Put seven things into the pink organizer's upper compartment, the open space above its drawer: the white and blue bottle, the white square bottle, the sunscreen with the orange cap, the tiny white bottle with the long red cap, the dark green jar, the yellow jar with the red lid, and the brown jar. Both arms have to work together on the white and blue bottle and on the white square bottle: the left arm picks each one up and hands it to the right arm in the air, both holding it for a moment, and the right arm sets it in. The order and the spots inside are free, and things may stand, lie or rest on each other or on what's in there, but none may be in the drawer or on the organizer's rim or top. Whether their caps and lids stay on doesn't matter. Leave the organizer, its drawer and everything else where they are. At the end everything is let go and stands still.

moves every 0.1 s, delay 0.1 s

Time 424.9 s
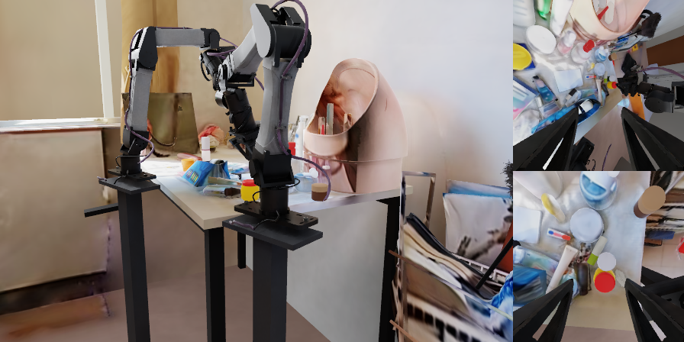C512 R499554521529594518549502413069 L479511591548570447505438422056

R504498489497502498500
R505498489497502498500
R505498489497502498500
R505498489497502498500
R505498489497502498500
R505498489497502498500
R505498489497502498500
R504498489497501498500
R504498491
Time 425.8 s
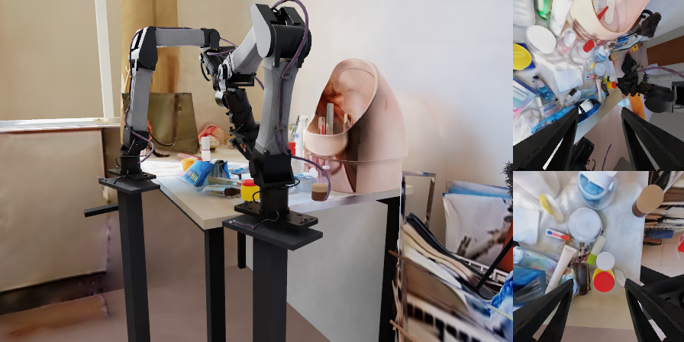C512 R499553520529594518548501412069 L479511591548570447505438422056

R503499494
R502500496
R502500496
R502500497
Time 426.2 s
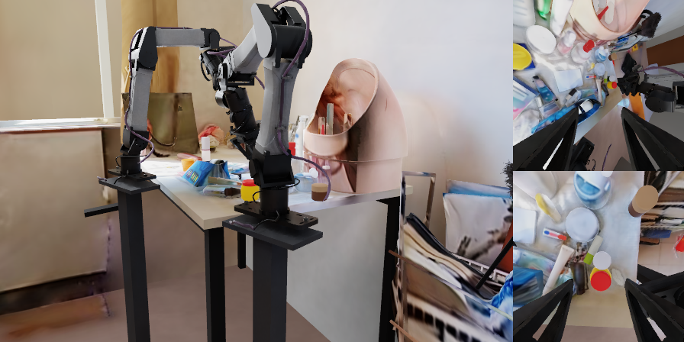C512 R500553519530594516548500412069 L479511591548570447505438422056

R502500497
R502500497
R502500497
R502500497
R501500497
R501500498
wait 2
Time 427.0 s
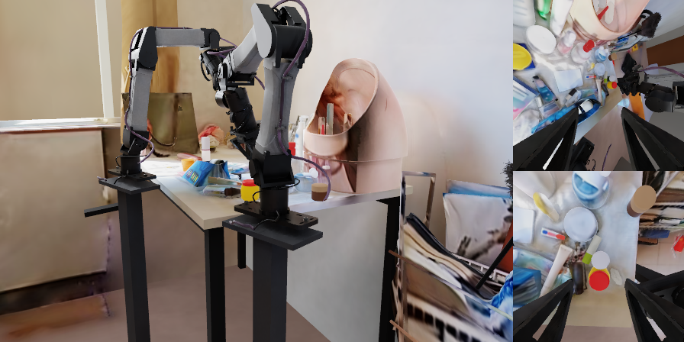C512 R500553518530594516548499412069 L479511591548570447505438422056

hold
R503512508503501500500
R505523516505501502500
R508532517505501501500
R509535519504500501500
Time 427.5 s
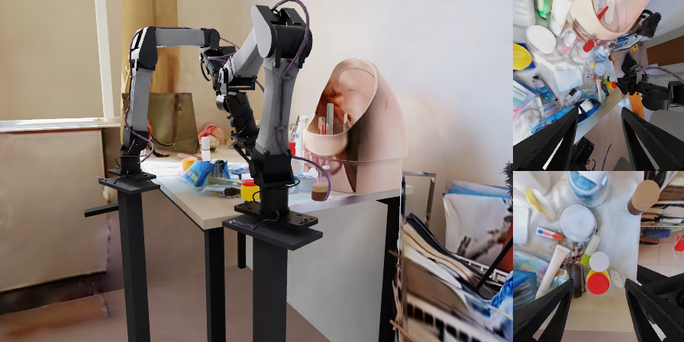C512 R501559518530594516546500411069 L479511591548570447505438422056

R508534517503499501500
R509532515502498500500
R508526511502498500500
R507521508500498500500
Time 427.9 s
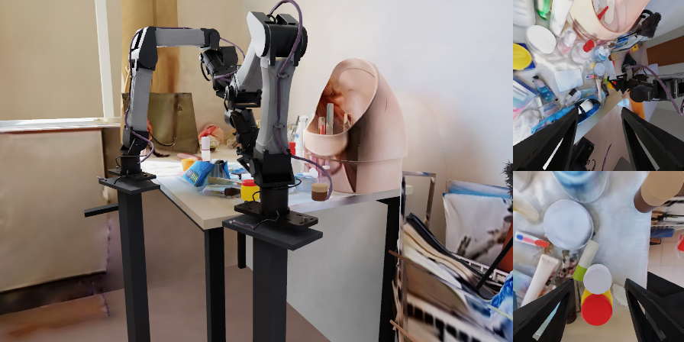C512 R505569519531594515546499411069 L479511591548570447505438422056

R504513508501498500460
R502507508501499500460
R501503507501499500471
R501503505500499500485
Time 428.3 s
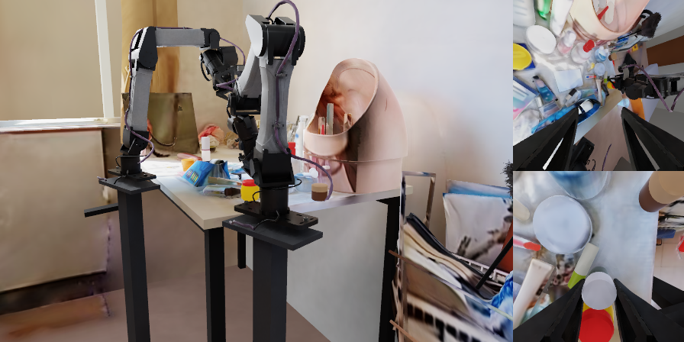C512 R506571520531594515546499411037 L479511591548570447505438422056

R501503505500499500485
R501503505500499500485
R501493505
R501482505
R501472506
R500462508
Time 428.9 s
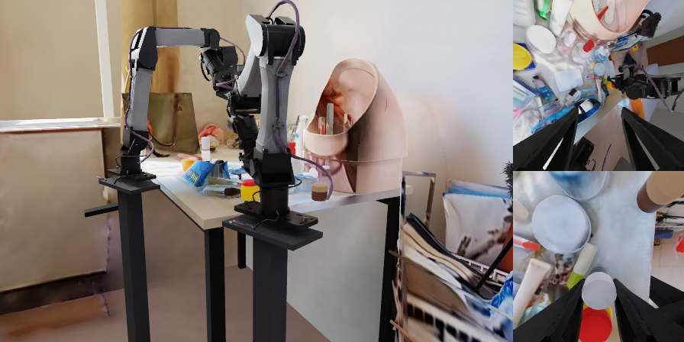C512 R506569520531594514546498411037 L479511591548570447505438422056

R501462507
R502467503
R503473500
R503477500
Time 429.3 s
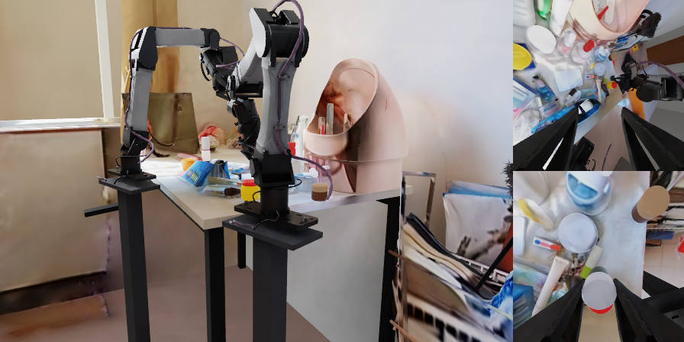C512 R505560521530594516547500411037 L479511591548570447505438422056

R502481501
R502483503
R501488504
R501490505
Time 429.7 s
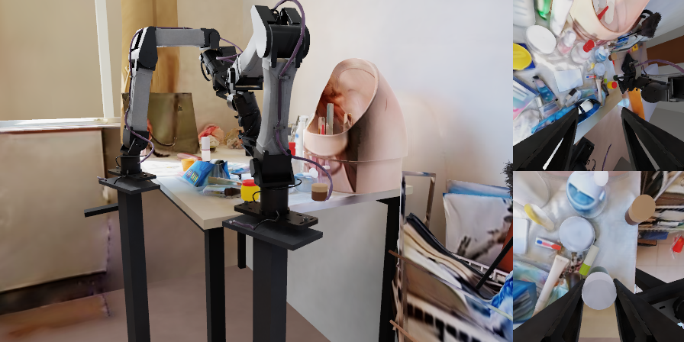C512 R506556520531594514547498412037 L479511591548570447505438422056

R501492506
R501492507
R500492508503500501490
R500492508503500501490
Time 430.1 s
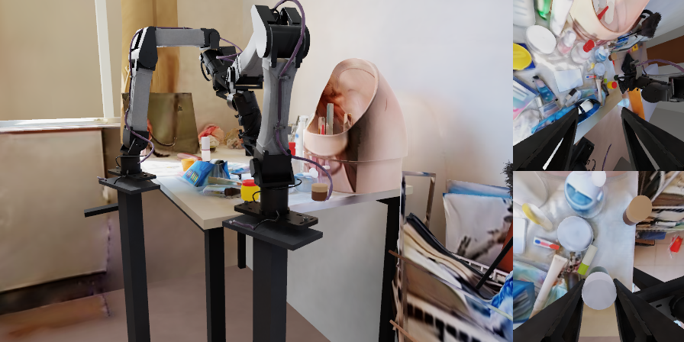C512 R506555519531594513547497412037 L479511591548570447505438422056

R500492508503500501490
R500492508503500501490
R500493508503500501490
R500492509503500501490
R500494508503499501490
R500495506
R500496505
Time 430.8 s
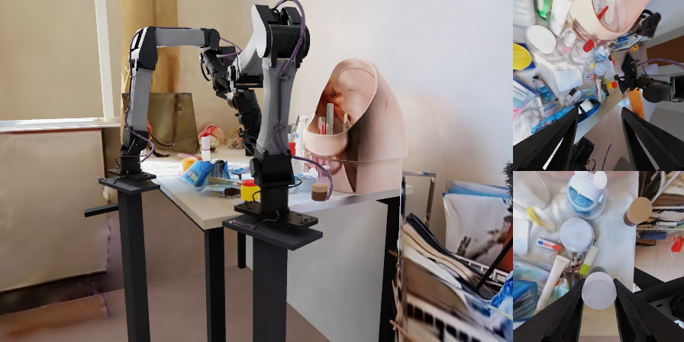C512 R506554520531594514547498411037 L479511591548570447505438422056

R500496505
R500497505
R500497505
R500497505
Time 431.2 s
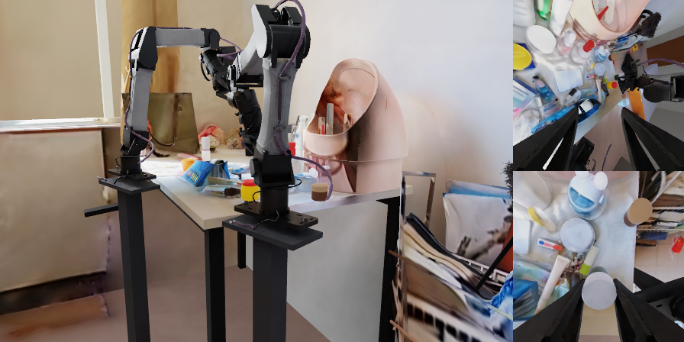C512 R506554520531594514547498412037 L479511591548570447505438422056

R499497505
R499497505
R499497505
R499497505
R499497505
R499497505
R500498504
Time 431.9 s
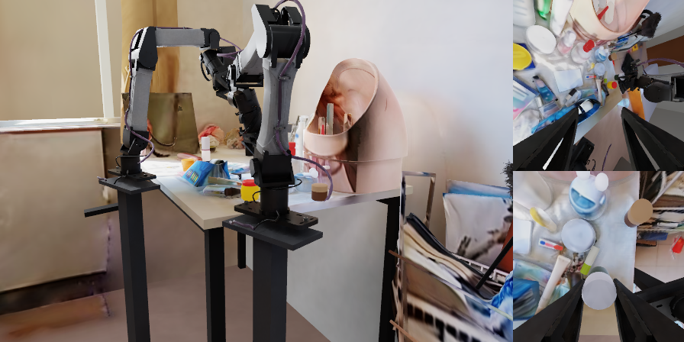C512 R506554521531594515547499412037 L479511591548570447505438422056

R500499503
hold
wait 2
R508493505501498500490
R516486509501496500490
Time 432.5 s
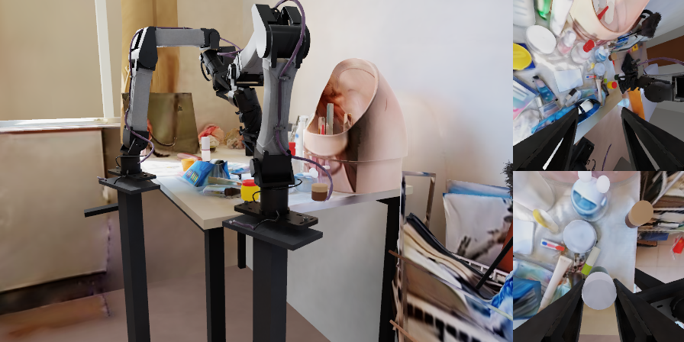C512 R506553521531594516547499412037 L479511591548570447505438422056

R525479513501493499490
R528474514501490499490
R529474514500487498490
R528474512499486498490
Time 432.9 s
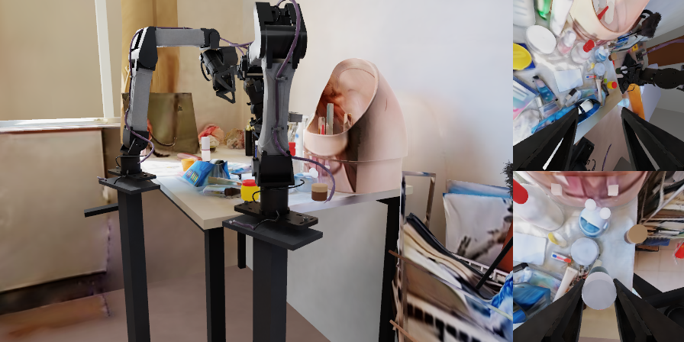C512 R516545527531593520550502413037 L479511591548570447505438422056

R527475512498485498490
R527475513498485498490
R527476514498484499490
R527479514498484499490
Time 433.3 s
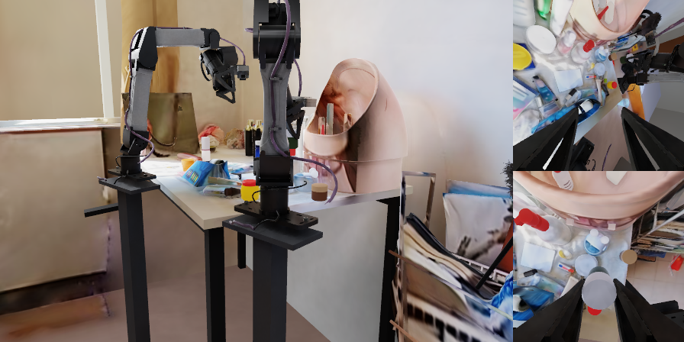C512 R526536531531592525557503418037 L479511591548570447505438422056

R526481515497484499490
R525481516497484499490
R526483519498484499490
R528486520499483500490
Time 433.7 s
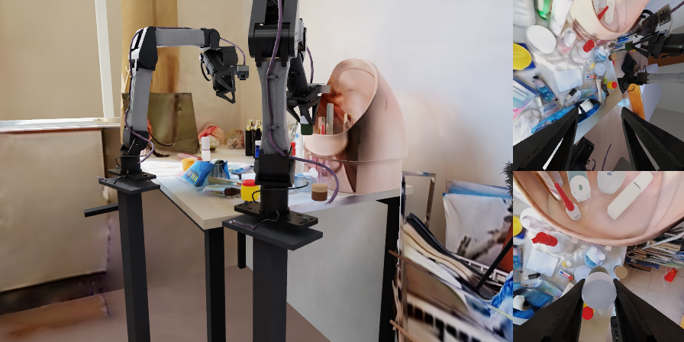C512 R538526537531591529567501425037 L479511591548570447505438422056

R529492522499482500490
R530496524500481500490
R530502528501479499490
R531505531502478499490
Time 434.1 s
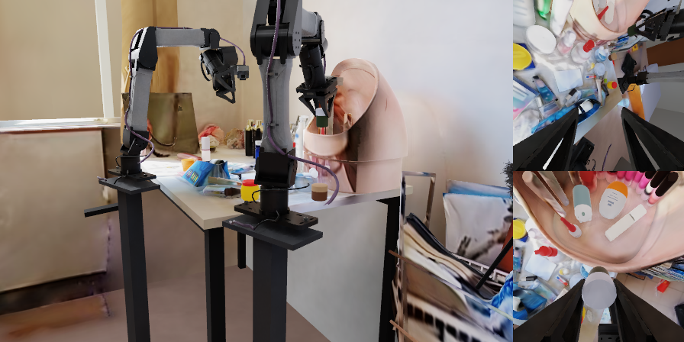C512 R548523541528591531574500433037 L479511591548570447505438422056

R530510536504480498490
R529513539505482498490
R523522540505486499490
R519527540505490499490
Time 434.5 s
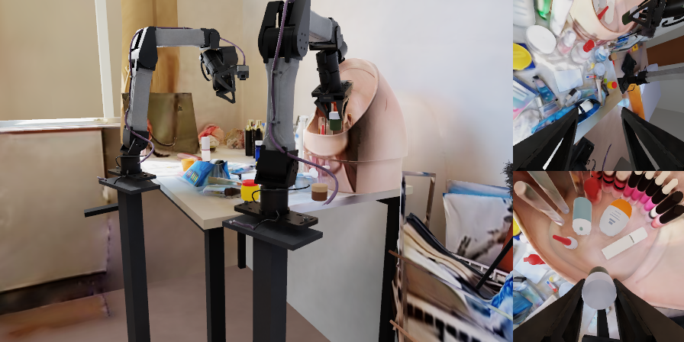C512 R559527548524591534583498445037 L479511591548570447505438422056

R514530538505493500490
R512528534505495500490
R510525529505497500490
R507524523504498500490
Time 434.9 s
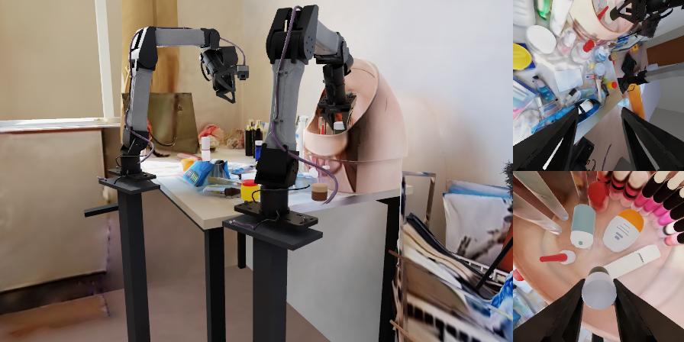C512 R564536557523590536587498450037 L479511591548570447505438422056

R504523518504498501490
R502524513503498501490
R500524511
R500522510
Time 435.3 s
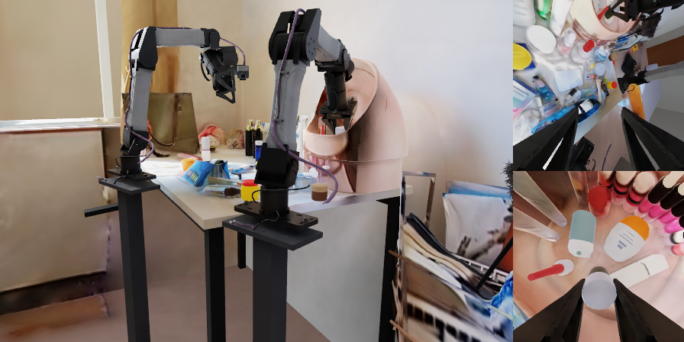C512 R565539560524589538587498450037 L479511591548570447505438422056

R500521510
R500521509
R499522508
R499522508
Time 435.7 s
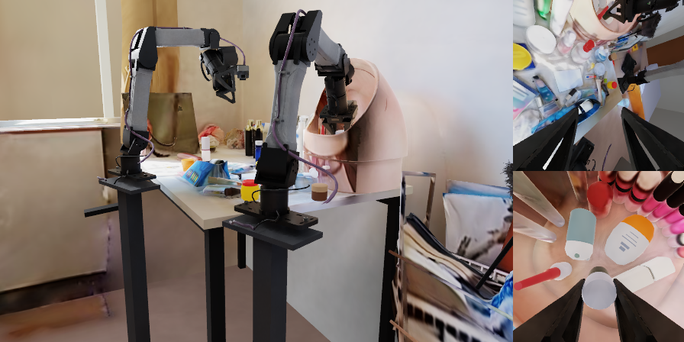C512 R566542561524589539587498451037 L479511591548570447505438422056

R498519507
R498516507
R498514506
R497513506
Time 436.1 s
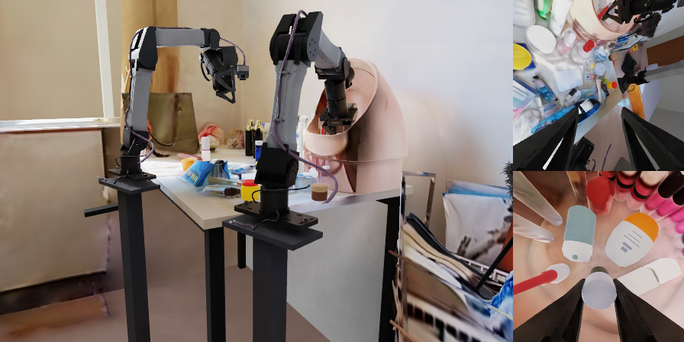C512 R566543561524589539587498451037 L479511591548570447505438422056

R497513505
R497513505
R497513505
R497513505
R497513505
R497513505
R497512504
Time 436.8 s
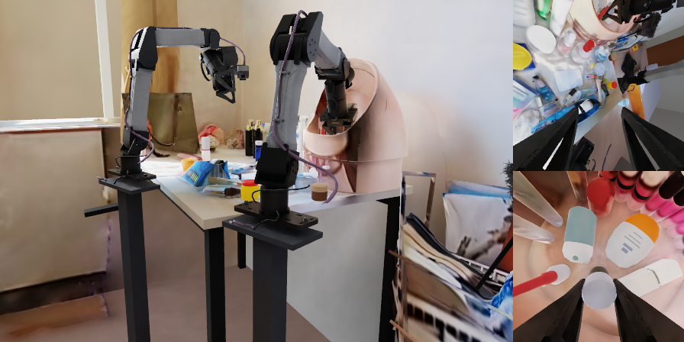C512 R566545562523589540587499451037 L479511591548570447505438422056

R498508503
R498504502
R498505501
R498504500
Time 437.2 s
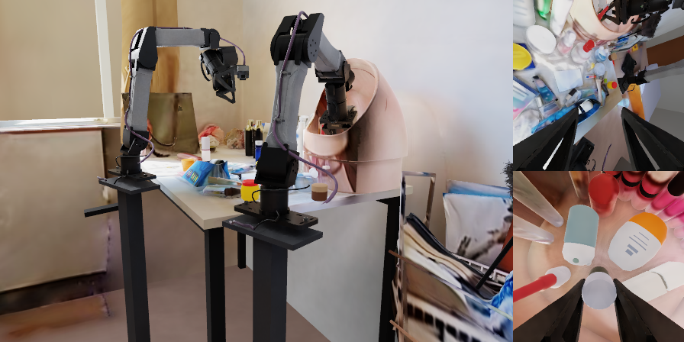C512 R566546562523589541587500451037 L479511591548570447505438422056

R498505500
R498505499
R498504499
R498505499
R498505499
R498505499
R498505499
R499502499498500501514
R500500500498500501514
R500499499499500501512
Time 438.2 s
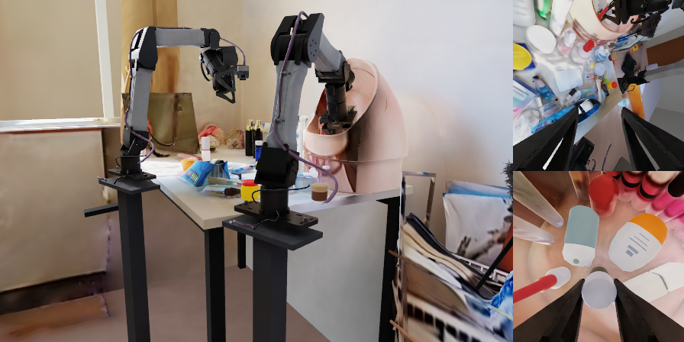C512 R566546563523589541587500451044 L479511591548570447505438422056

R500497500
R497484496
R495474492
R491463484
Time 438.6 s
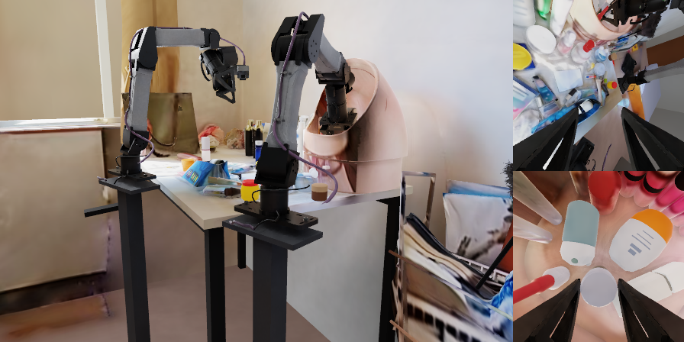C512 R565547562522589539587500451050 L479511591548570447505438422056

R488452479
R483448471
R481450467
R477459464
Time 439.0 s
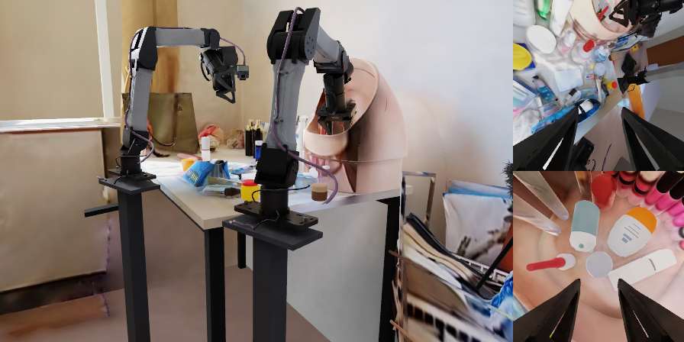C512 R562536556522589540587500451050 L479511591548570447505438422056

R474471461499499501500
R468486459496496502500
R464494461495493502500
R461502464496489502506
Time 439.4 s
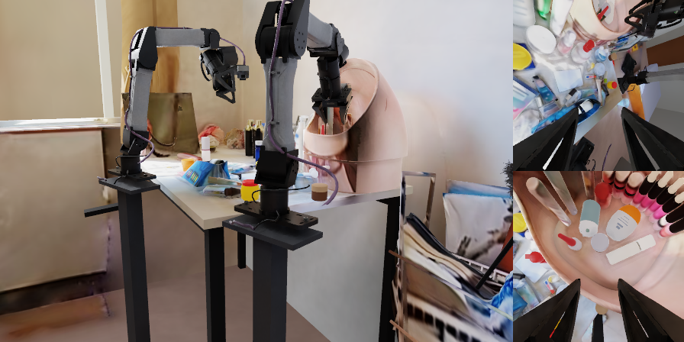C512 R556529547522588541588500452050 L479511591548570447505438422056

R458506469497486501506
R457510474497484501506
R458512477497484500500
R459513479498484500505
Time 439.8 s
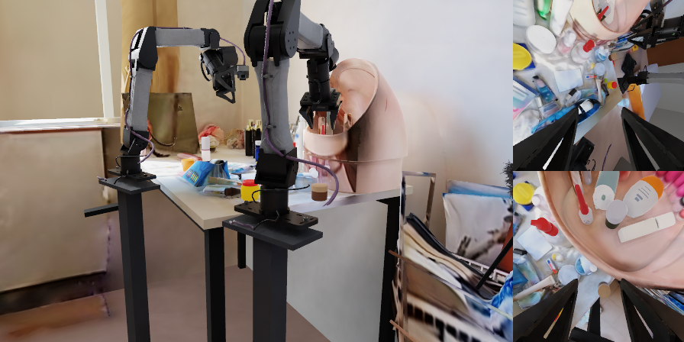C512 R544533537515590540594500465058 L479511591548570447505438422056

R460513479498484500500
R461511480499483500506
R462511481500483500500
R462512481500484500505
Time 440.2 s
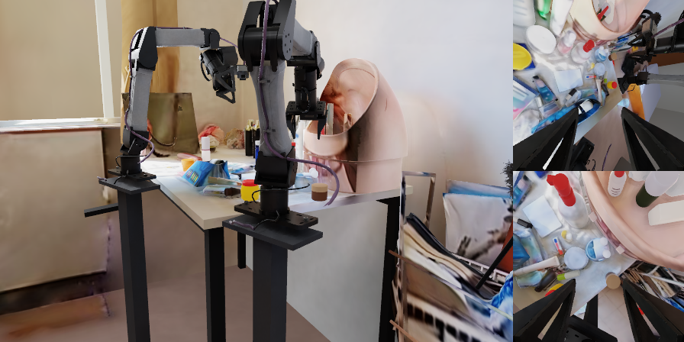C512 R532539530508592538598499481065 L479511591548570447505438422056

R462513481500484500500
R462512481500484500505
R463512481500484500500
R463513481500485500506
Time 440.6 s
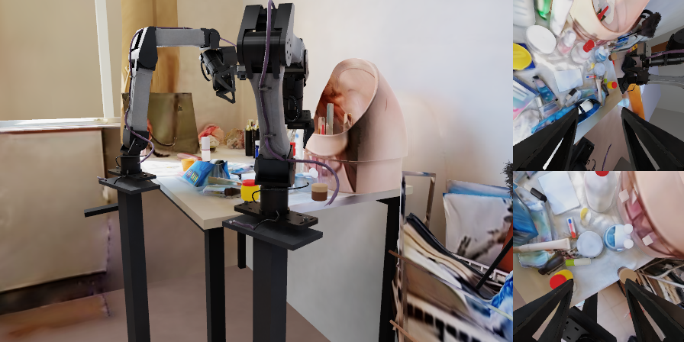C512 R521544525502593537600499496070 L479511591548570447505438422056

R463514481499485500500
R464515481499485500505
R467513482499487500500
R478508486500492500500
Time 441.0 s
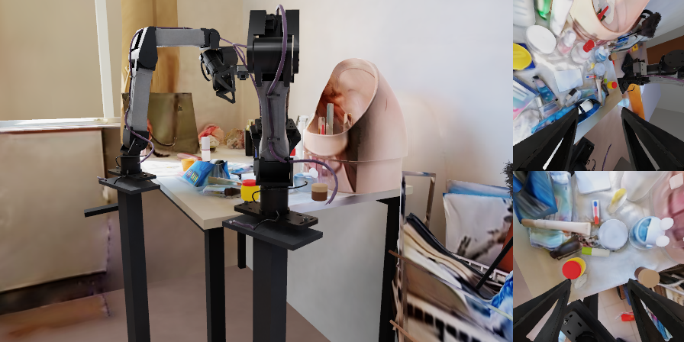C512 R509550519495594535599500516076 L479511591548570447505438422056

R483506488500495500500
R486506490500496500500
R485507489500496500500
R487506490500497500500
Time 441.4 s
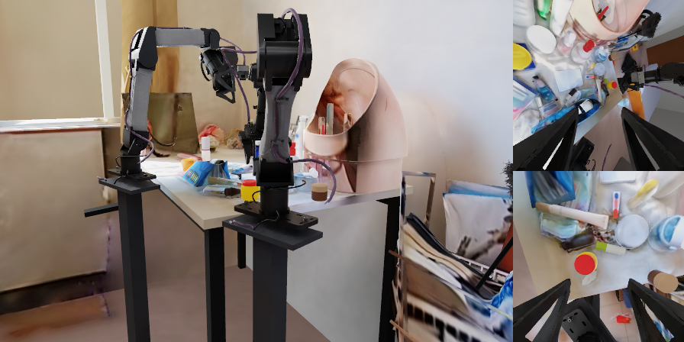C512 R501554515490594533596501527077 L479511591548570447505438422056

R491503493
R494501495501500499506
R495501495500500499506
R494502494500499499500
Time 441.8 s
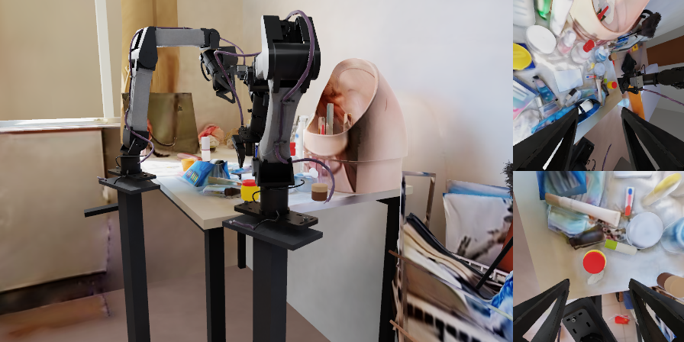C512 R498555513489594532595501530083 L479511591548570447505438422056

R494502494
R494503494500499499500
R496502495
R499500496
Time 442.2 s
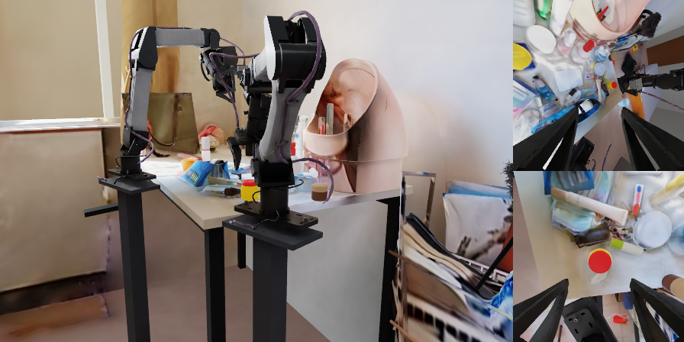C512 R496556512488594531594501533083 L479511591548570447505438422056

R501499497
R501498498
R501499498
R501499498
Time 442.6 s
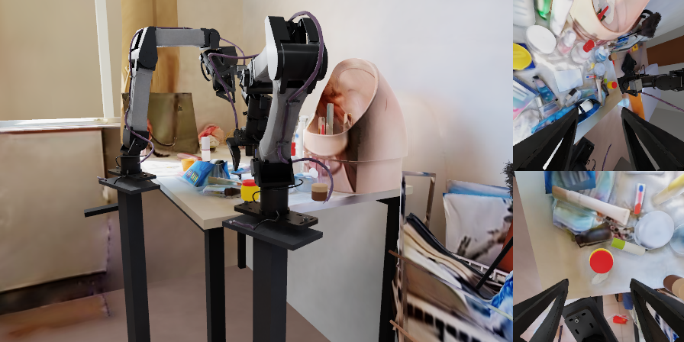C512 R495557512488594531594501533083 L479511591548570447505438422056

R501499497
R501499497
R501499497
R502499497
R502499497
R502499497
R502499497
R502499497
R501499498
R501500498
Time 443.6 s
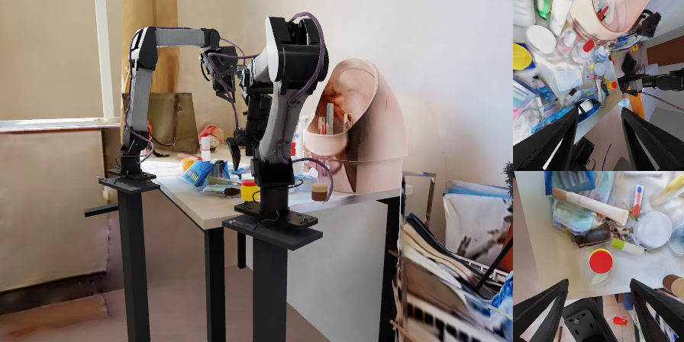C512 R495556512488594533595501532083 L479511591548570447505438422056

R500500497
R500500497
R500500497
R501500498
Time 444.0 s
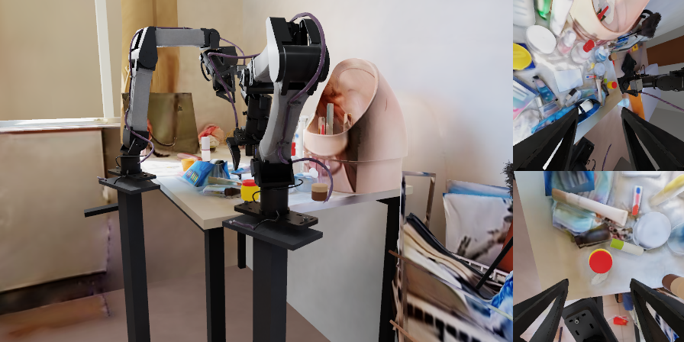C512 R495556512489594533595500532083 L479511591548570447505438422056

R501500498
R500500498
R501500498
R500509509502500501500
R499517520504500502500
R498525523505500502500
R498527525505500501500
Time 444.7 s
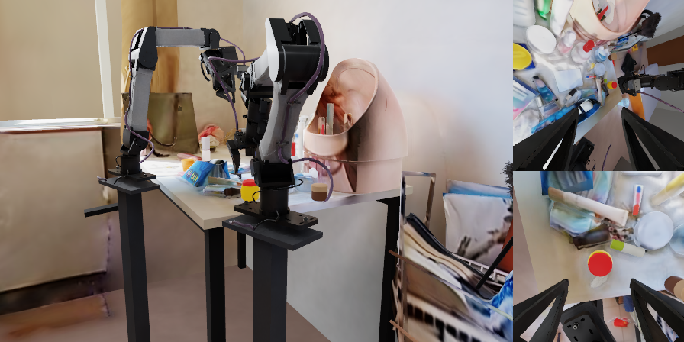C512 R495560513489594533595500531083 L479511591548570447505438422056

R496526522505499501500
R496524520505499501500
R497519516503499501500
R498517510501499501500
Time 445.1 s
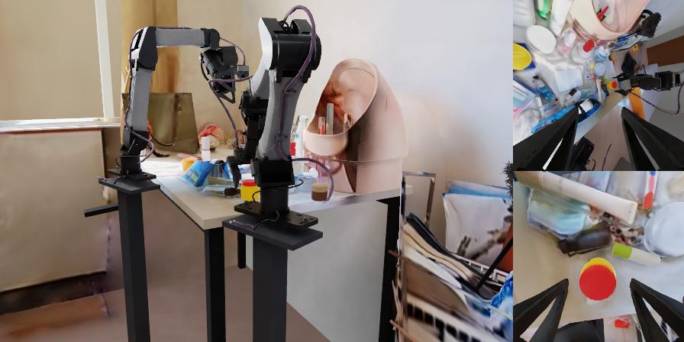C512 R495570516489594531595500531083 L479511591548570447505438422056

R498508508502499501460
R499503506502499501460
R499499506502499501471
R499499504502499501485
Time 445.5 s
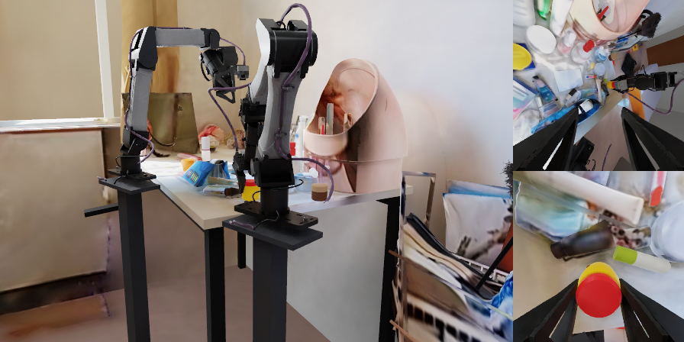C512 R495573517489594531595500531050 L479511591548570447505438422056

R499499504501499501485
R499499504501499501485
R500489503
R500479502
R501468500
R500459501
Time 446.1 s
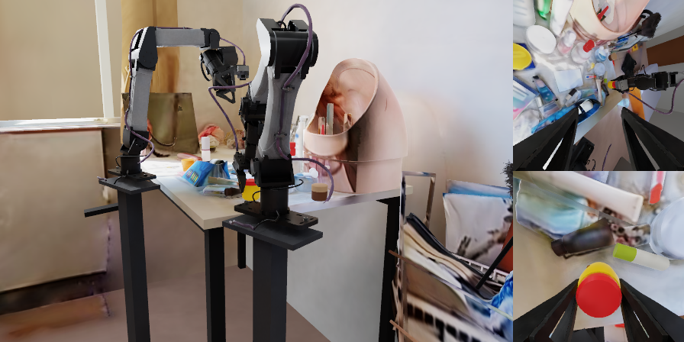C512 R495570516490594531595500530050 L479511591548570447505438422056

R501461498
R502466494
R502474491
R502477492
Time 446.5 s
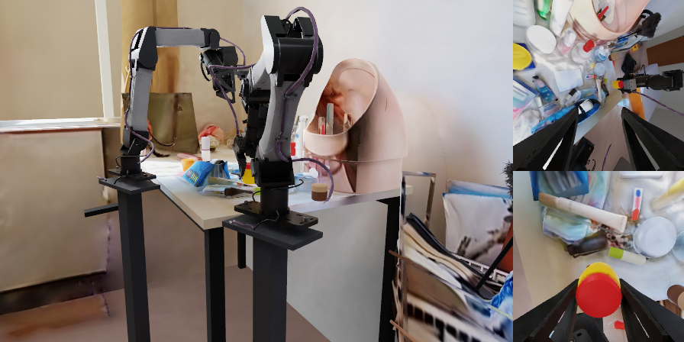C512 R496560516489594533595500530050 L479511591548570447505438422056

R501481495
R500483497
R499486500
R499489502
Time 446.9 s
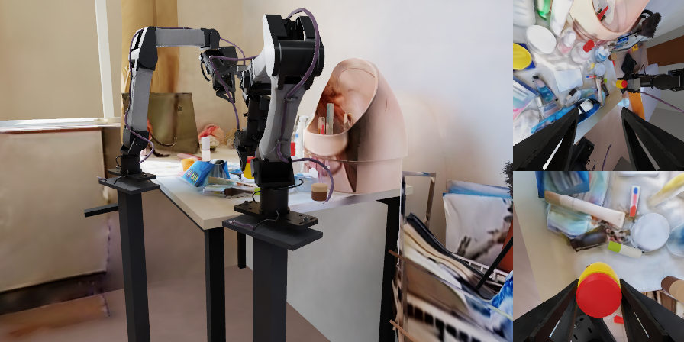C512 R496557514490595531595500530050 L479511591548570447505438422056

R499490504
R498490505503499501490
R498490505503499501490
R498490506503499501490
